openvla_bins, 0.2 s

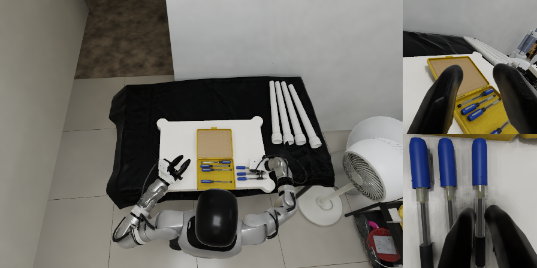R 240 163 1169, -53 21 82, 4 -96 27, 7. L -69 105 1015, 63 -68 39, 73 34 -59, 28. Camera 1155, 2 -48 -88

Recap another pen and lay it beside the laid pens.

128 128 128 129 127 127 67 125 130 127 113 144 117 107
